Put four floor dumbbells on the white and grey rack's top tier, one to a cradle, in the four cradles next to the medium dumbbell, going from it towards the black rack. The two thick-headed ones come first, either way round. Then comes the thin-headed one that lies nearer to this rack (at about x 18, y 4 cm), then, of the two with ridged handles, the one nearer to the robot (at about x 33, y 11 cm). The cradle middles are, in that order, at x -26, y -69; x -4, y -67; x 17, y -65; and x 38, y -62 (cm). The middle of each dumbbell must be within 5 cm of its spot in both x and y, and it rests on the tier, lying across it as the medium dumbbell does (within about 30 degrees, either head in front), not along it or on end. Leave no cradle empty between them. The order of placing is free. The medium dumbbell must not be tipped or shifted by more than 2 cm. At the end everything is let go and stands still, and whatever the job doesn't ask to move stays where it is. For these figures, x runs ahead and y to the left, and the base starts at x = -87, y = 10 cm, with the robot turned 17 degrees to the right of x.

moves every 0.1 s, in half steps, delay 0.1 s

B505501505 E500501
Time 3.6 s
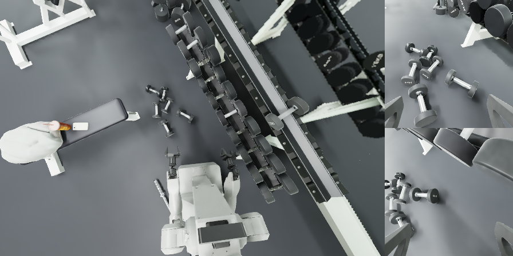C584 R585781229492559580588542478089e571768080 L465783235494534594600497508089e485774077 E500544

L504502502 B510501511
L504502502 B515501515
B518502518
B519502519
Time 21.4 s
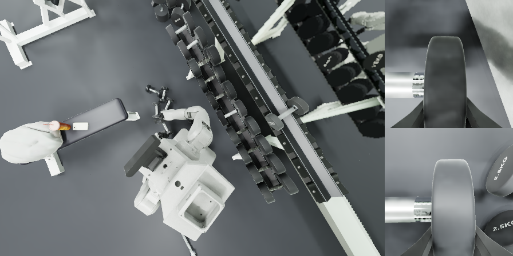C584 R421885310478597489455500589034e521771304 L438885268528595513546499411034e424781165 E500544

R442428486490490500490 L495402608527490488490
R439416498492488499490 L491388619528488487490
R435406515496486498490 L486378631530486486490
R432402528497488500490 L479374639531486487490
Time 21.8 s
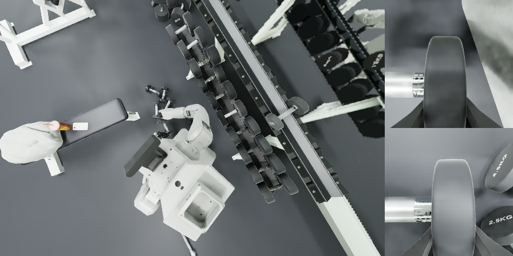C584 R420879313487599489450502586033e519768309 L439878271535592516550496414034e424781165 E500544

R436404535499488498490 L476372641532484489490
R442406537497488497490 L476370641532486489490
R444408539499490496490 L479370639532486489490
R445408540500492497490 L477370638532486489490
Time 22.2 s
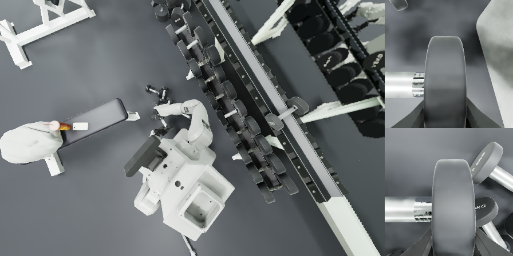C584 R415867323495600494442502582033e513762318 L438867283539589524557497418034e424781168 E500544

R447412539500492497490 L477372636532488489490
R448416538500494500490 L476374631532488492490
R450426528498496501490 L477382620531490493490
R457436517 L478390609529492494490
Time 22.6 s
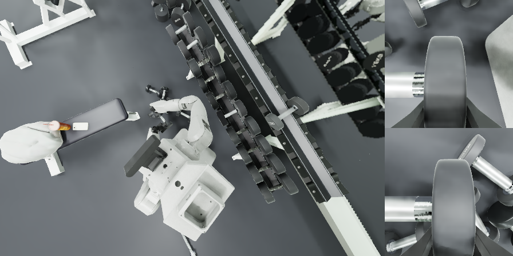C584 R411859330498600498439501579033e510758323 L436860292541586530561498421034e425782172 E500544

R463450505494500502490 L484402594527494496490
R469460494493500504490 L486410584525494495490
R472462492493500504490 L488414580525496495490
R472464492493502504490 L488416580526496497490
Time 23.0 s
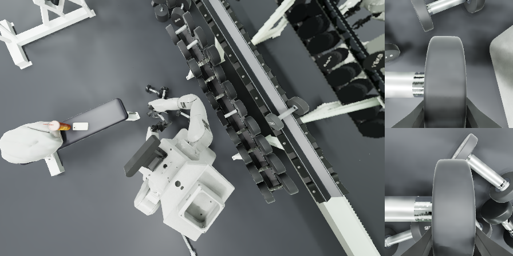C584 R411858331499600498438501579033e508756325 L436858293541586530561498421034e425782173 E500544

R470464491493502504490 L488416580526496497490
R470464491493500504490 L488416580524496498490
R470464491494500505490 L488416580524496498490
R470464491494502505490 L486416581526496497490
R467458501493500504490 L484410588526494497490
R465452508494500502490 L485406595526494494490
R461436522497498500490 L482388611528492493490
R455420537500496500490 L478374622532490492490
R500500500500500500490 L500500500500500500490 B500500500
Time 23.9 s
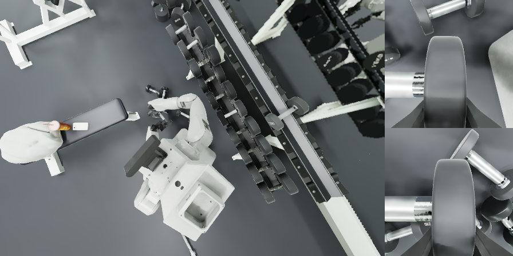C584 R411858333501600499437502578034e508756325 L437857295543585531563496422033e425782174 E500544

R500500500 L500500500500500500490
R495500494 L490488510
R483478504 L488476517507496496490
R472458526 L474448550517494499490
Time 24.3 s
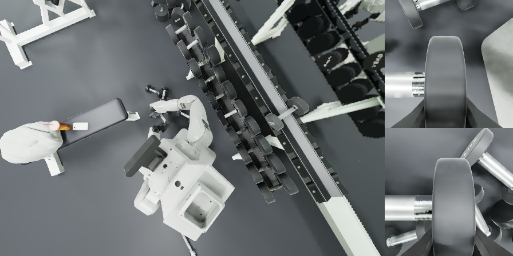C584 R417867325504600496437505578034e508758322 L442866287543587523560491421034e426782172 E500544

R451426553504500507490 L468436562519494498490
R431400570506500511490 L461426579521492501490
R421378586509498511490 L460420590525492502490
R426378587508496509490 L460414596528492503490
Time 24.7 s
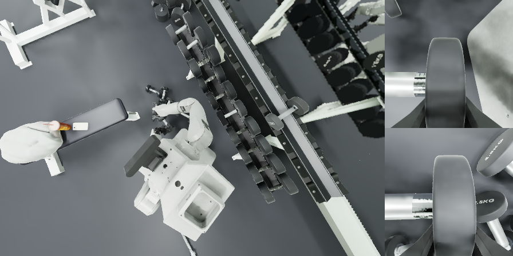C584 R419874321505600496438506578034e508762318 L443869282544588520560488421034e429782170 E500544

R419382585507500512490 L462420589525492502490
R431382570502498506490 L457386611530492496490
R420366592505502509490 L448370631537492495490
R408334618506502508490 L436340659544488490490
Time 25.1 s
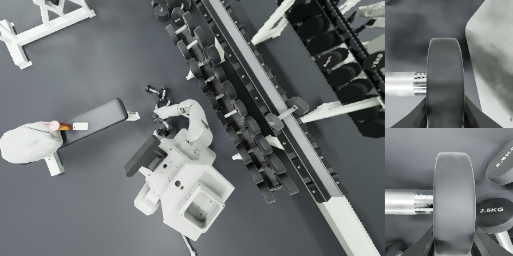C584 R424886311505600494437508578034e507765314 L448881271540591513559486420034e431783168 E500544

R386294651509502508490 L418302697548484486490
R355256692512504511490e480420602 L414296703548484486490e455492550
R346216700498506504490e464376654 L385230776561480476490e446490570
R500500500500500500490 L500500500500500500490
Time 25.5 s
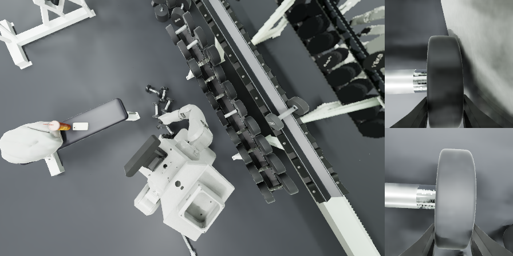C584 R427898300499600495436503577035e508770306 L450896260531595508558488420035e434783165 E500544

R500500500500500500490 L500500500500500500490 B500500500
R507498502 L501496504
R506482510501498494490 L506492508
R512474524499496493490 L507490512
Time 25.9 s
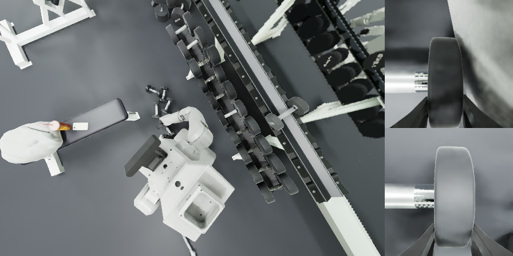C584 R427900300497600496437501578035e506771303 L450897259530595507558488420035e435783166 E500544

R505480522498496494490 L506490510
R506492526 L506490508
R503482531498498494490 L506490510
R499482527 L505498506
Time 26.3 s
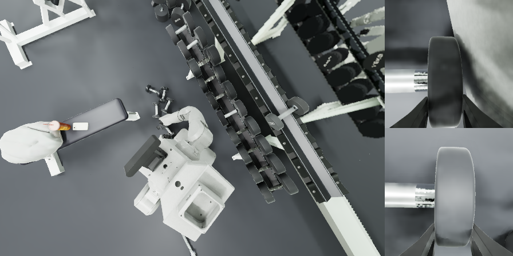C584 R427900300498600495437503577034e506771304 L450898259530595507558488419035e435783167 E500544

R501482541 L505498503 B500499505
R497482537 L504502502
R493484532 L501502502
R493468542 L498498504
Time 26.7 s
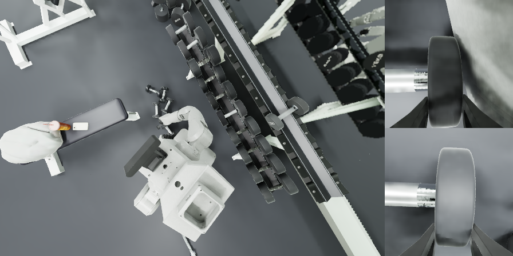C584 R427901300499600494437504578034e505770304 L450898259531595507558488419035e435783167 E500544

R493474545 L498498504
R495478541e504490517
R494482536
R494482534 L499496498
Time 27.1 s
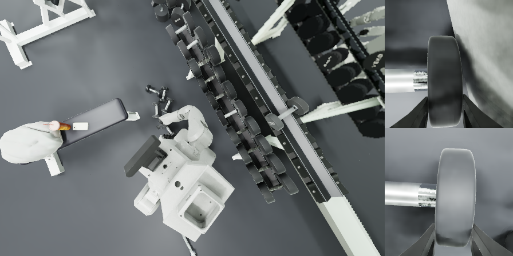C584 R428900300499600494436504577035e505770305 L450899260531595509557489419035e436783167 E500544

R493482535 L499496498
R493482535 L499496498
R497488531502500499538 L493496504497498500539
R501496530502500499538 L484496508497498500539
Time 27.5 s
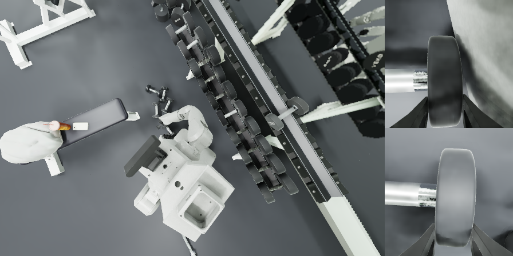C584 R428900300500600493436505576038e506769306 L450899260531595508558488419038e435783168 E500544

R496486532501502502534 L483486511500498500534
R499482524503502503513 L492480509502500499514
R499462527499506506500 L482466507506502501500
R494446536498512510500 L470456507507504505500
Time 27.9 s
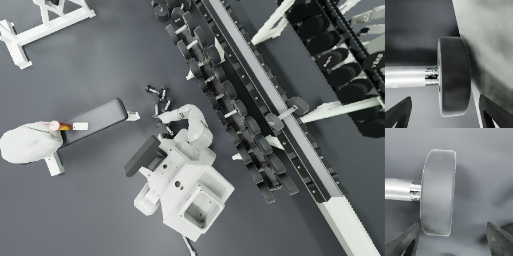C584 R425895303497600493436504577071e507768309 L448894263532594508557487419071e433783167 E500544

R484434552496516514500 L449446511509506508500
R483432564496518517500 L439446514512508508500
R485444560496518517500 L436452520512508508500
R487456553496518517500 L435460522512508508500
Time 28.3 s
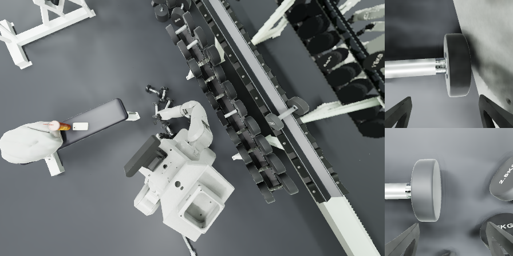C584 R418880312485598489445501584071e514764314 L441884265530595511552493415071e427782163 E500544

R497476534495512512500 L450474518509506508500
R505488519496508508500 L463482512507504505500
R506496513500506503500 L478492508
R506500511 L487498506
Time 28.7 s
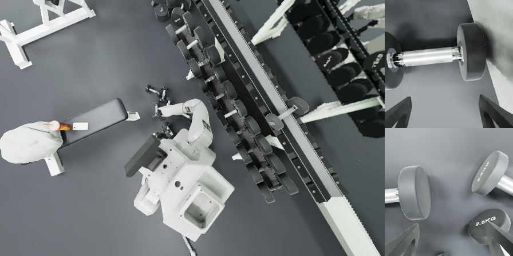C584 R417877316478597487450500587071e518763317 L434880267528595513549497413071e423781162 E500544

R506502511 L491500505
R503502510 L493498504
R503502510 L493498504
R504500507 L494500502
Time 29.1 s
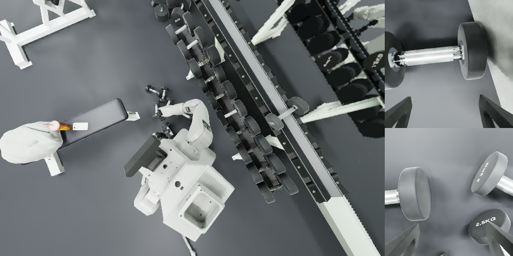C584 R417877316477597488451500587071e519763317 L434880267528595513549497413071e422781162 E500544

R502500506 L494500502
R504502505 L496500501
R503500503
hold
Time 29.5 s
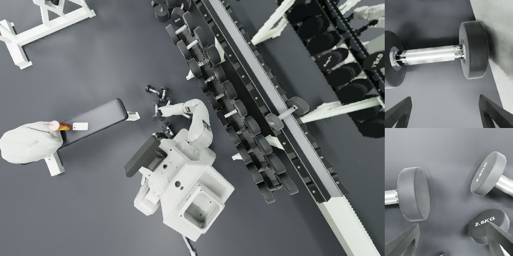C584 R417877316477597488451499587071e519763317 L434880267528595514549498413071e422781162 E500544

hold
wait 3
B495499501
B491499501
B486499501
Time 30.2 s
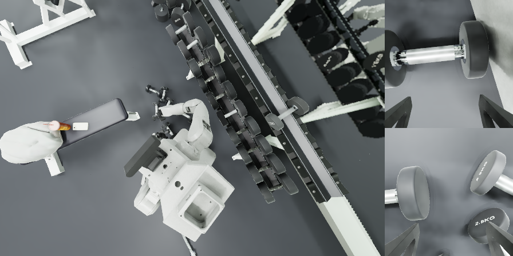C584 R417877317477597488451499587071e519763316 L434880267528595514549498413071e423781161 E500544

B483499501
B481500501
B480500501
B480500501
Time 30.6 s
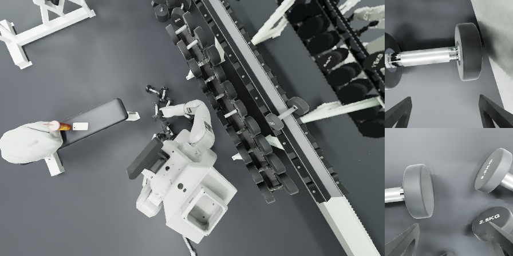C584 R420877314477597488451499587071e522763314 L437880264528595514550498413071e426781159 E500544

B480500501
B480500501
B480500501
B481500501
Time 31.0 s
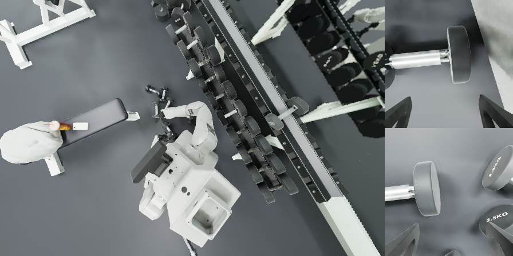C584 R424877310477597488451499587071e526763311 L441880261528595514550498413071e429781156 E500544

B481499501
B485499501
B490499500
B494500500
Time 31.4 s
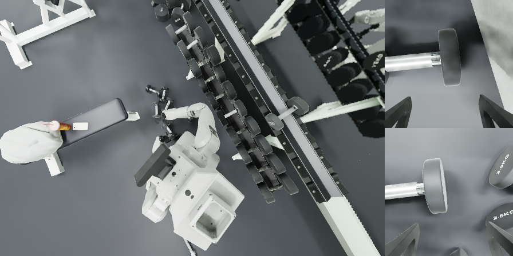C584 R427877308477597488451499587071e529763308 L444880258527595514550498413071e432781153 E500544

hold
hold
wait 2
R500504497500498500500 L504502502502498499500
R499508493 L507506502
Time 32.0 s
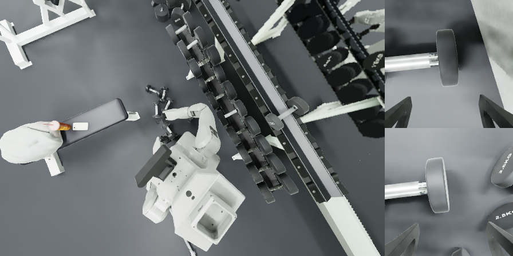C584 R428877307478597488451499587071e529763307 L444880258527595515550499413071e433781153 E500544

R500520484502494499500 L513516503503494495500
R500528474502492499500 L520524502506492492500
R496536467500490497500 L527534501505492491500
R493540467500490497500 L530540499505492491500
